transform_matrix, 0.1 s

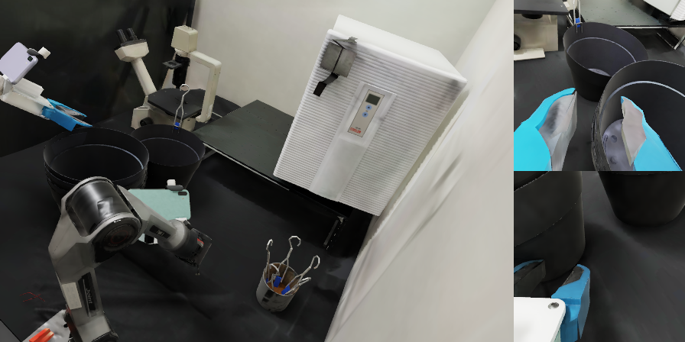R 286 -128 63, 41 74 -54, 82 -56 -14, 42. L 335 103 249, 76 -46 -46, -41 -89 22, 34. Camera -262 -538 775, 81 21 -55, 42 -86 28
right matrix: 0.404 0.818 0.409 0.286 0.383 -0.557 0.737 -0.128 0.831 -0.141 -0.539 0.063; gripper: 0.042
left matrix: 0.508 -0.407 0.759 0.335 -0.019 -0.886 -0.463 0.103 0.861 0.221 -0.458 0.249; gripper: 0.034

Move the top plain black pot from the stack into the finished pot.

right matrix: 0.405 0.817 0.410 0.286 0.383 -0.558 0.736 -0.128 0.830 -0.141 -0.539 0.063
left matrix: 0.507 -0.411 0.758 0.337 -0.027 -0.887 -0.462 0.102 0.862 0.213 -0.460 0.238
